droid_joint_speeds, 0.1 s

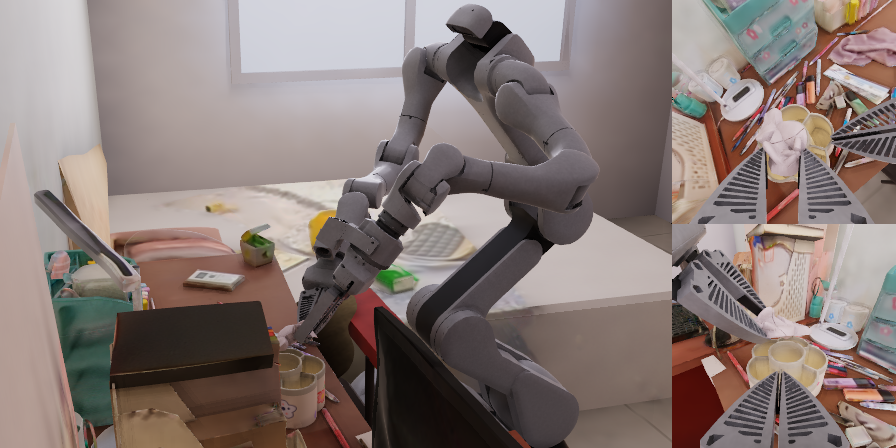R joints -24 21 -47 -64 6 -32 0, 573 390 114, 58 69 -45, 77 -64 0, 2. L joints 48 67 -5 -105 -13 52 -47, 596 468 160, 61 -9 -79, -56 -76 -34, 42. Camera 988 1681 835, -33 -88 -34, -94 35 0

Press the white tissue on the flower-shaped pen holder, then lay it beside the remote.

[0.31, -0.06, -0.35, 0.31, 0.67, 0.21, -0.28, 0.97, 0.00, 0.00, 0.00, 0.00, 0.00, 0.00, 0.00, 0.67]
